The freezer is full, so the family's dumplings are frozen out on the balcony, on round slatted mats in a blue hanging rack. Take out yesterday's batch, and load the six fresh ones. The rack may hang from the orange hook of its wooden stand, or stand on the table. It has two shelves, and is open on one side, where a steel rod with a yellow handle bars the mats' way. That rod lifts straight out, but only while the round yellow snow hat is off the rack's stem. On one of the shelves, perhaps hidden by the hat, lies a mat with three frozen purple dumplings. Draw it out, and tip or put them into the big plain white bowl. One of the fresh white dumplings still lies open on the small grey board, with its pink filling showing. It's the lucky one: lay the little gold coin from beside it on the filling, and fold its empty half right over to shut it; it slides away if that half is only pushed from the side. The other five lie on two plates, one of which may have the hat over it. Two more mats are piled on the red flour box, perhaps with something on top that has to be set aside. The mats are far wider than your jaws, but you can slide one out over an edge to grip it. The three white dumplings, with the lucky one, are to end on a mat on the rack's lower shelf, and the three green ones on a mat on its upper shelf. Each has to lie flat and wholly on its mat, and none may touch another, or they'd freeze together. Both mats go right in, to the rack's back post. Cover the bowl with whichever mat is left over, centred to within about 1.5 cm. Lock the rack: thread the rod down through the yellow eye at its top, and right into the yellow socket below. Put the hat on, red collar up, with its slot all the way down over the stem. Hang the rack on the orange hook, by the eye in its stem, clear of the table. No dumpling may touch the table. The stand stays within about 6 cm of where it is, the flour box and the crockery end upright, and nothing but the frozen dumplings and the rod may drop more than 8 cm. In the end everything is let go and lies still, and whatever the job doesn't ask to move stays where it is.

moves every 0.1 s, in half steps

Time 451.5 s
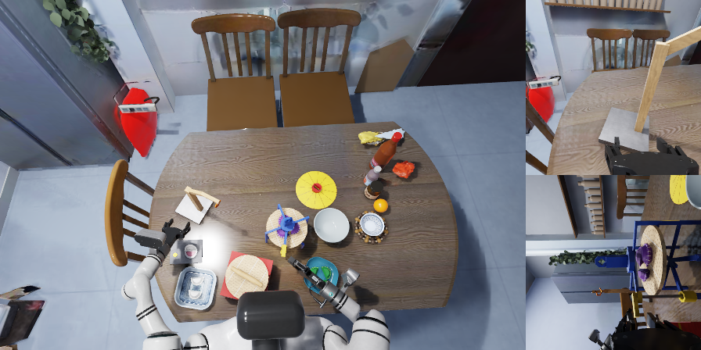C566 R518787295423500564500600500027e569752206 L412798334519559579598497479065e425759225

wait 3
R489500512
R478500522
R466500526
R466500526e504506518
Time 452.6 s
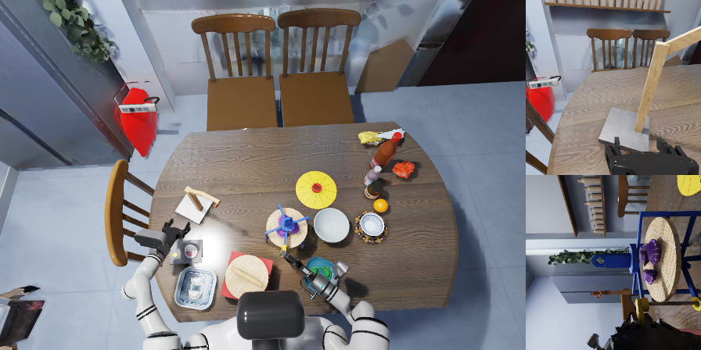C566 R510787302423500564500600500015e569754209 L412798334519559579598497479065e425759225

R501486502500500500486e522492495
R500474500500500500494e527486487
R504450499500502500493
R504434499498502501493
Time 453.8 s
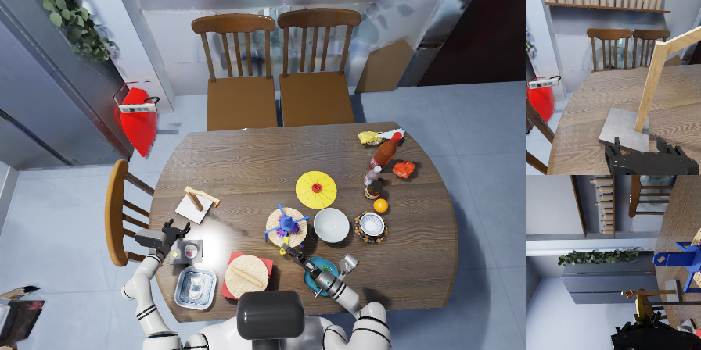C566 R510756302423499564499600500008e581743199 L412798334519559579598497479065e425759225

hold
hold
R506498506499508496493
R511490513496514495493
R523492518494522487493
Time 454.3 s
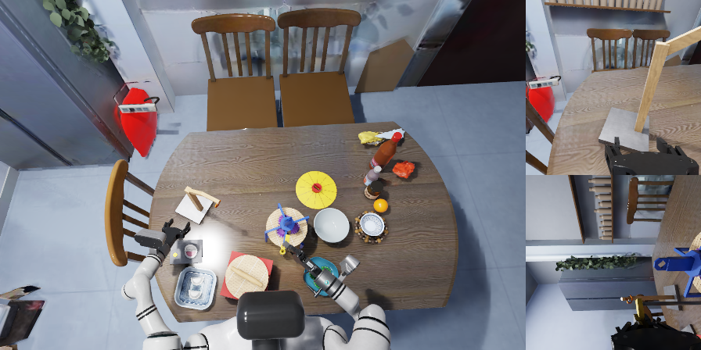C566 R512755304428503570502600498008e581741197 L412798334519559579598497479065e425759225

R537502522491526480493
R549524516489520472493
R557542509489512466493
R537530503494504475493
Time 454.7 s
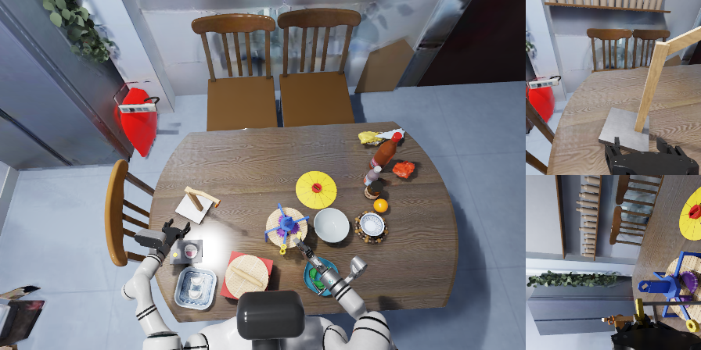C566 R522760307440520578519598489008e591732196 L412798334519559579598497479065e425759225

R531532498495498477494
R541544497491496473493
R539540498494496475493
R537540498494496475493
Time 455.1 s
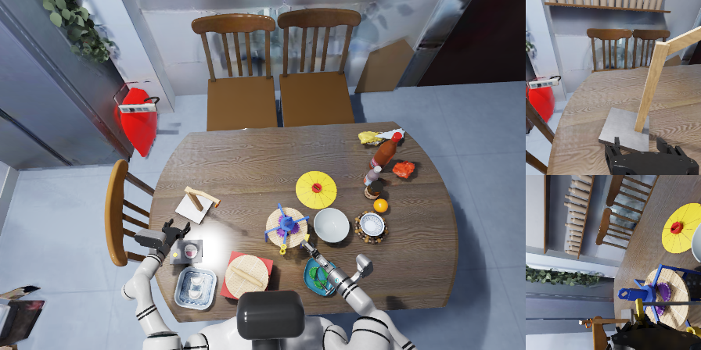C566 R529768307444534575535592484008e604722204 L412798334519559579598497479065e425759225

R544548498493496471494
R542538501495496472494
R544538500494498475494e536444572
R548546499491498471493
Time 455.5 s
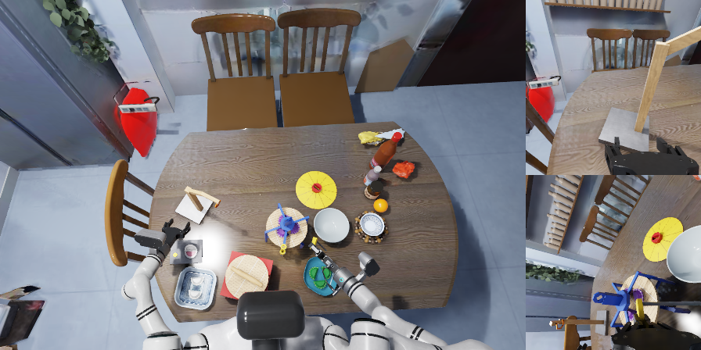C566 R538777306450549572552583480008e615709221 L412798334519559579598497479065e425759225

R541536504494498475493
R539534504493498477493
R546544500491498473493
R540536502493500477493e504484539
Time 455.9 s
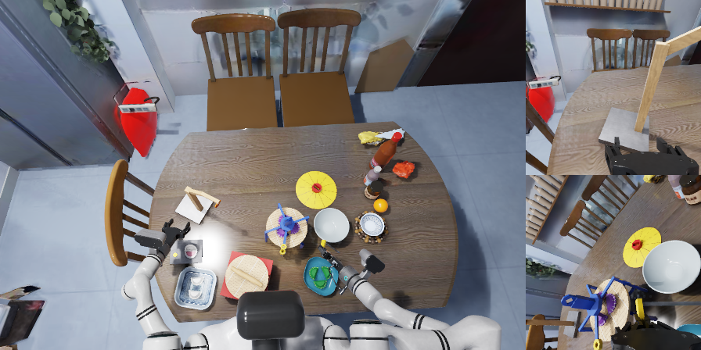C566 R547786306460561568567570476008e618702233 L412798334519559579598497479065e425759225

R539538502493500477493
R544546498489498474493
R539536504493498479493
R540534506495498478493
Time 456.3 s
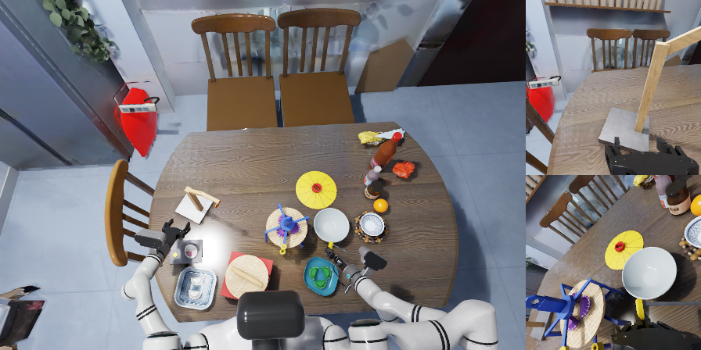C566 R556794306470571564578556473008e618701241 L412798334519559579598497479065e425759225

R546546500491498471493
R537536503493500477493
R533536504493500479493e495522512
R544546498491498473493e495532510
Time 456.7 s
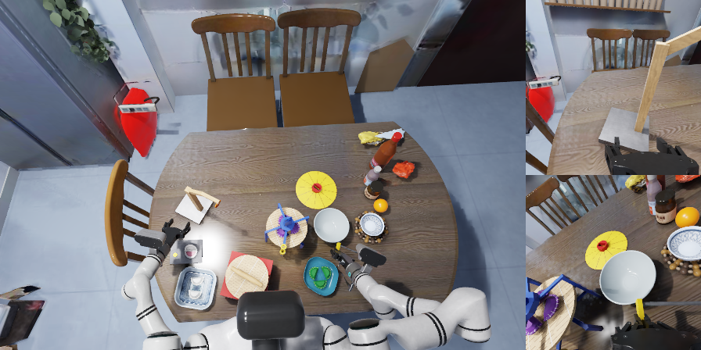C566 R563802306482578560587540473008e617702247 L412798334519559579598497479065e425759225

R536542495490502482493
R534540500491500480493
R542546501491498473493e489538518
R534538500493498479493e492540502
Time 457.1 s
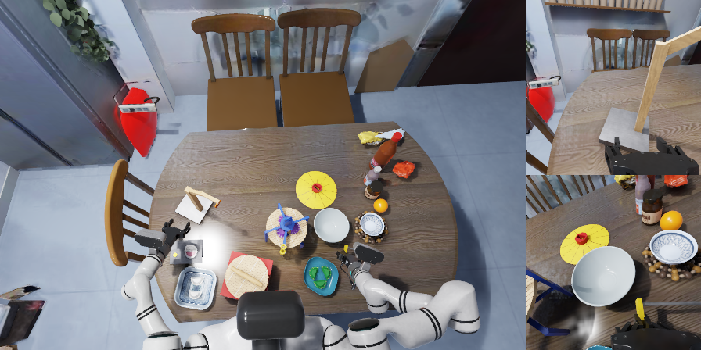C566 R573811306497584555594522472008e615708251 L412798334519559579598497479065e425759225

R534542493492502482493
R543550497489500474493
R528536501494500481493
R507534502498500492493e491546480
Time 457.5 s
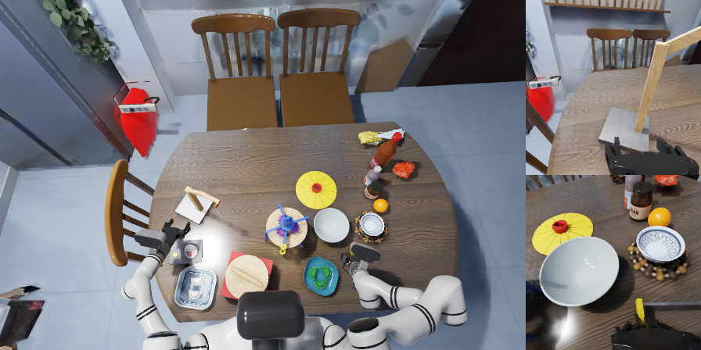C566 R581820306511586550596505471008e612715255 L412798334519559579598497479065e425759225

R504546499498498494493e491556465
R501544489
R492524496
R496508501501500502517
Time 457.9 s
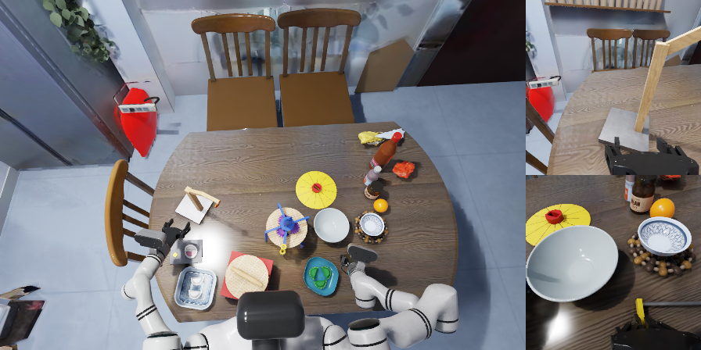C566 R582826305513586549596503471008e611722251 L412798334519559579598497479065e425759225

R497504499500500500517e500508487
R498502501500500500514e501506489
R497502497
hold
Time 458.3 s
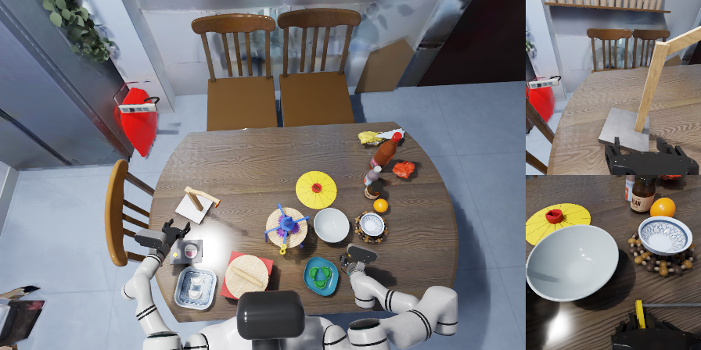C566 R582826305512586549596503471024e611722250 L412798334519559579598497479065e425759225

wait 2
R499488498
R499474498
R503462501
R503456503
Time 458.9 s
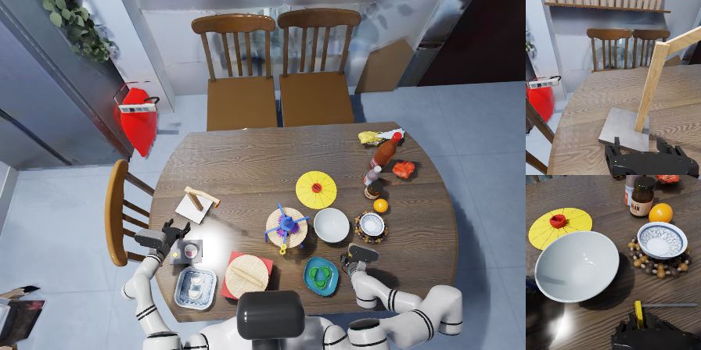C566 R581822304512586549596504471024e612720250 L412798334519559579598497479065e425759225

R503466503e510482491
R503476503e507490489
R503490495
R502498499
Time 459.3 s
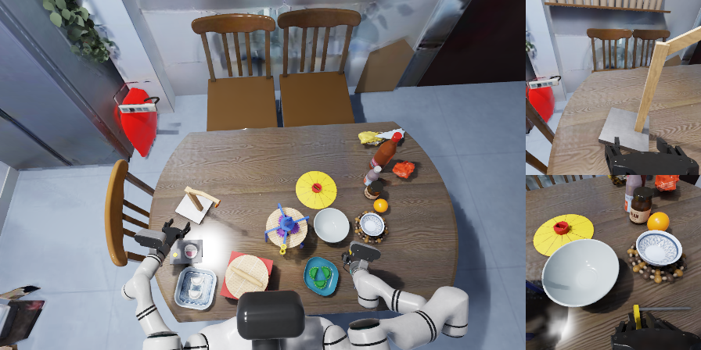C566 R582816305512586549596503471024e613717249 L412798334519559579598497479065e425759225

hold
hold
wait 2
R489496499502502508500
R481494500507502515500
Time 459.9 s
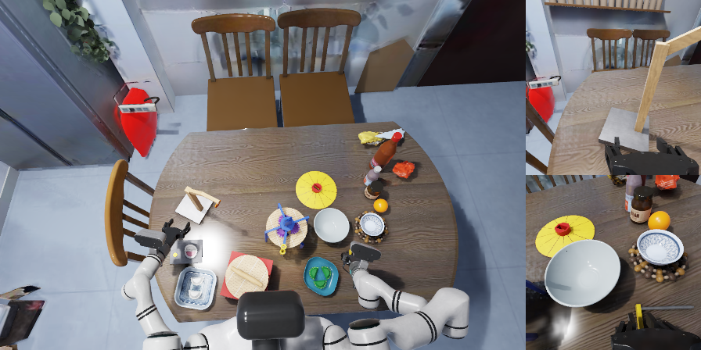C566 R581816305511586550595506470024e613717248 L412798334519559579598497479065e425759225

R470490497513504521500
R461488496515508527500
R454488494516508530500
R454486494517506532500
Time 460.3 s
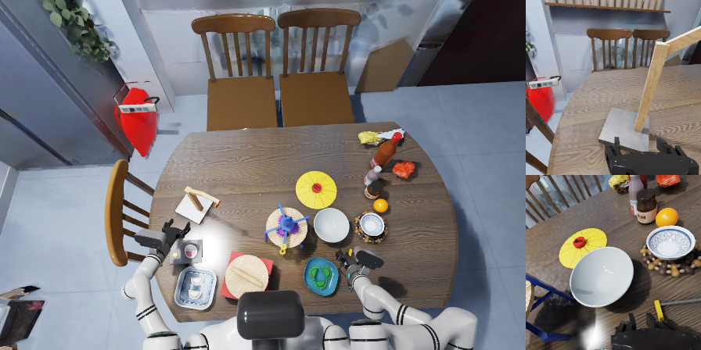C566 R571813305495580560590530468024e614719234 L412798334519559579598497479065e425759225

R455488491517506532500
R456488493516508530500
R453490492514508531500
R452488495517506532500
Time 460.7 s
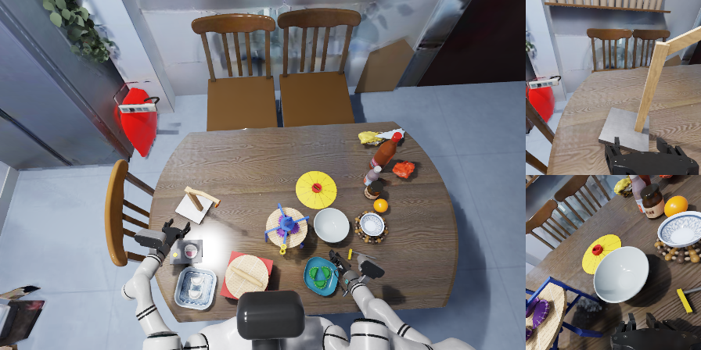C566 R562810305481568570578554469024e609724217 L412798334519559579598497479065e425759225

R453488492517508532500
R453490490515508533500
R451488493515508533500
R449488493517508532500
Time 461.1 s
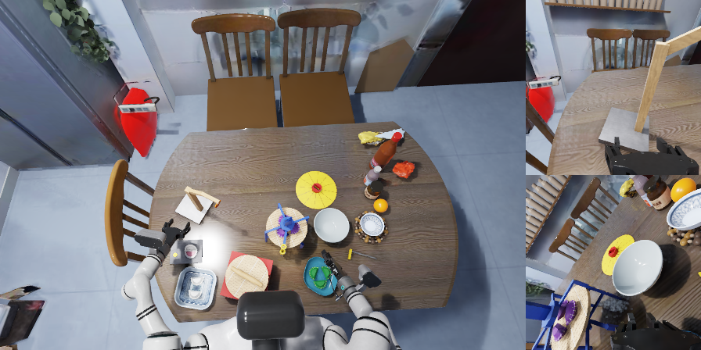C566 R553807304470554579562574474024e592733198 L412798334519559579598497479065e425759225

R448486496517508534500
R449484498516510537500
R449482500516510537500
R451482499517510534500
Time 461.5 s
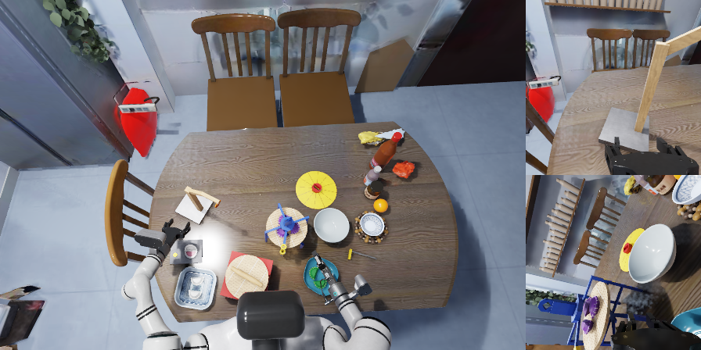C566 R544804304464538585544587480024e571741191 L412798334519559579598497479065e425759225

R454482500517510534500
R454482500518510536500
R456482502517508532500
R463482503513506527500e481518521
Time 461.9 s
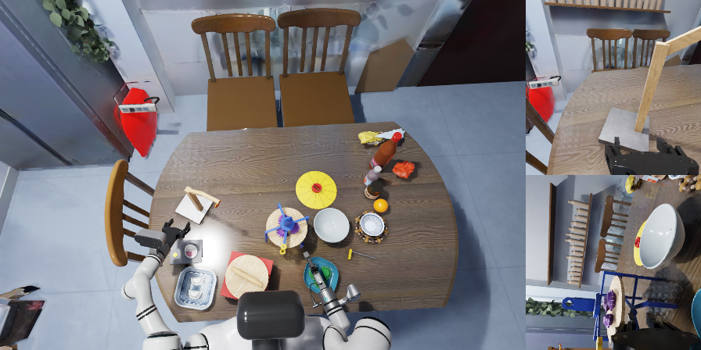C566 R533801303463517592519598490024e558747194 L412798334519559579598497479065e425759225

R472484505511506522500e495514518
R485494501506504513500
R485494501505502509500
R484492501506502511500
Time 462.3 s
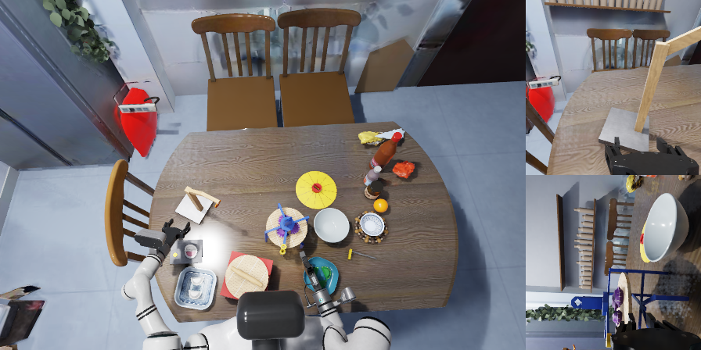C566 R530799303464508593510599495024e557749197 L412798334519559579598497479065e425759225

R484492501506502511500e509510514
R486494502506502511500e513510515
R489496499506502511500
R485494501505502509500
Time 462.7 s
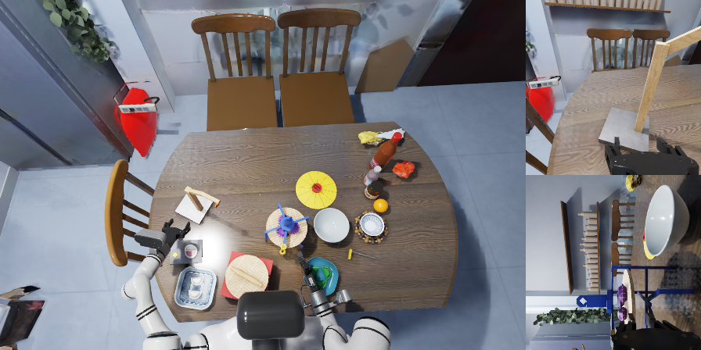C566 R527799303466502594502600498024e557751200 L412798334519559579598497479065e425759225

R488494502504500507500
R494496502e513504508
Re516502503
hold
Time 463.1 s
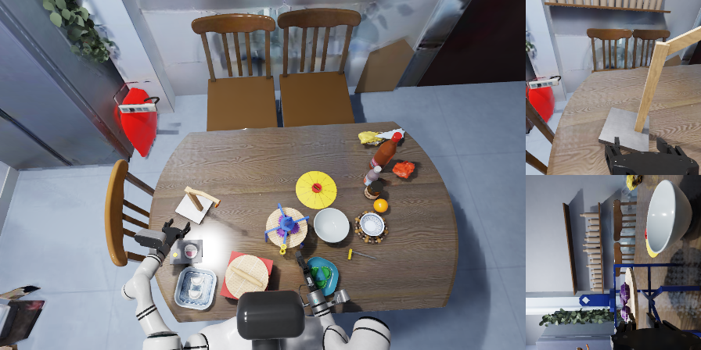C566 R526798303466500594500600500024e558751201 L412798334519559579598497479065e425759225

hold
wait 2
R494500514
R486502530500502500500
R483498539
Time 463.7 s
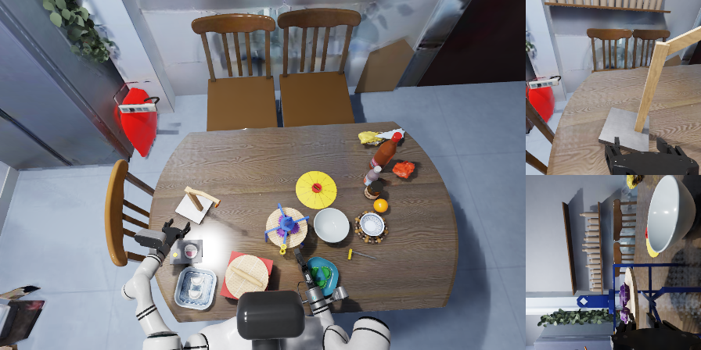C566 R524798307466500594500600500024e557752203 L412798334519559579598497479065e425759225

R482500542501504502500
R487498532
R490498520e517506513
R497500509500500500476e520504508
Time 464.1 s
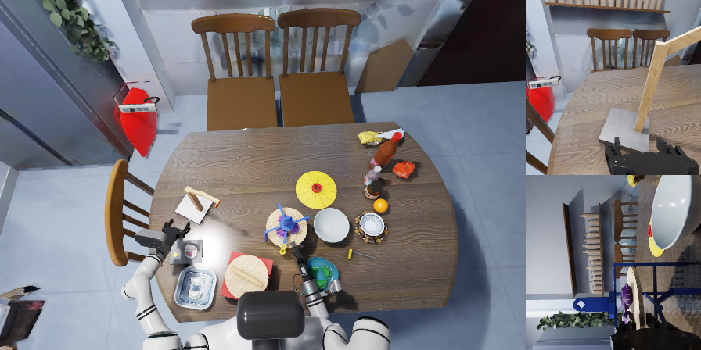C566 R522798312468500595500600500024e557754206 L412798334519559579598497479065e425759225

R503502503498500501476
R502502499500500500488
R499502498500500500494
R500502500500500500494
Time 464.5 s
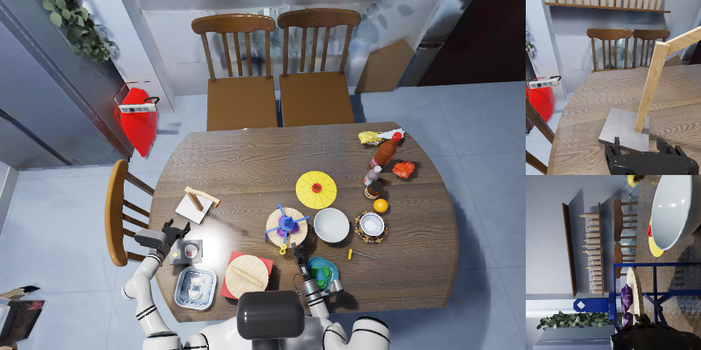C566 R522798312467500595500600500007e558754207 L412798334519559579598497479065e425759225

R500502500500500500494
R503498491
R508496479
R517496455
